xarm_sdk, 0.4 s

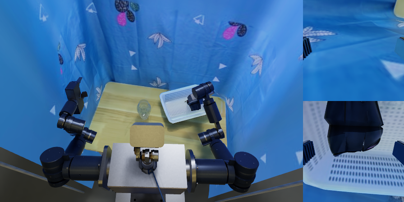R 564 -320 128, 31 4 -95, -34 94 -7, 89. L 465 405 406, 93 3 -37, -37 1 -93, 92. Camera -171 -23 1284, 53 2 -85, 3 -100 -1
right.set_servo_cartesian([563.9, -320.4, 127.8, -175.7, 17.8, -158.8])
right.set_gripper_position(823)
left.set_servo_cartesian([464.8, 404.7, 406.3, -111.8, 1.2, -88.7])
left.set_gripper_position(850)

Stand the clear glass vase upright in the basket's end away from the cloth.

right.set_servo_cartesian([565.8, -191.7, 162.1, -177.6, 33.6, -142.4])
right.set_gripper_position(816)
left.set_servo_cartesian([465.7, 407.7, 404.8, -111.8, 1.2, -88.7])
left.set_gripper_position(840)
